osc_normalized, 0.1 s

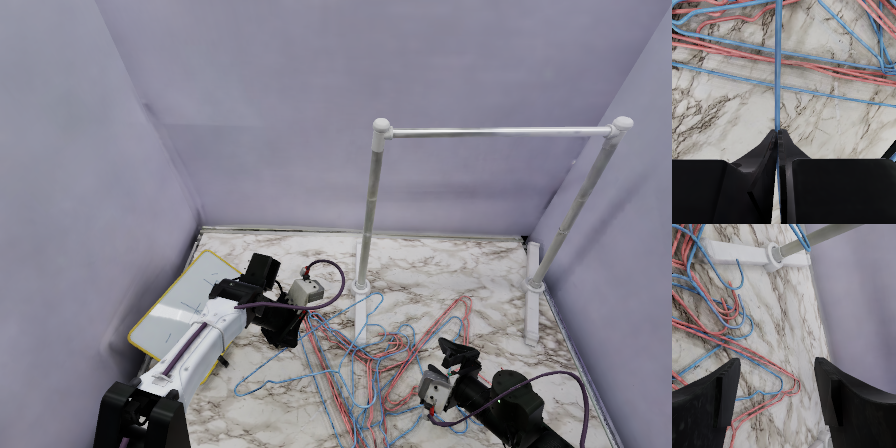R 266 -149 177, 74 60 -31, 54 -25 81, 63. L 310 162 138, 17 -55 -82, -78 -58 22, 3. Camera -47 62 896, 69 1 -72, 3 -100 1

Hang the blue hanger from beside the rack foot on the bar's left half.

[-0.016, -0.003, -0.002, -0.055, -0.072, 0.070, -0.41, 0.005, -0.022, 0.008, 0.001, -0.017, -0.113, 1.00]
